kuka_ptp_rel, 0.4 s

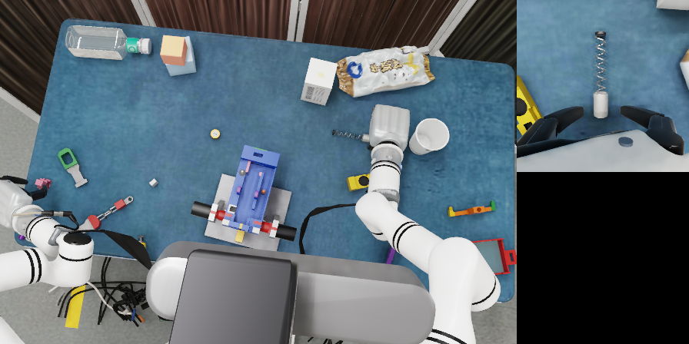R joints 65 -92 12 -65 1 45 -50, 554 -239 43, 1 17 -99, 100 -6 0, 38, tips -10 70 130, -9 129 136, -15 88 81, -33 87 76, -52 92 73. L joints -30 -81 -21 -99 -12 94 15, 328 508 55, 49 -10 -87, 17 99 -2, 36, tips -7 69 138, -6 127 145, 6 89 89, 23 90 84, 42 97 82. Camera 197 -20 1105, 21 3 -98, 13 -99 0

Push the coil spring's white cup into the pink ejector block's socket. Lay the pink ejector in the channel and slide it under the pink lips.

R: PTP_REL {A1 -0.14, A2 -0.87, A3 -0.02, A4 0.83, A5 -0.34, A6 -0.10, A7 0.17}
R: GRIP(34.9)
L: GRIP(33.4)
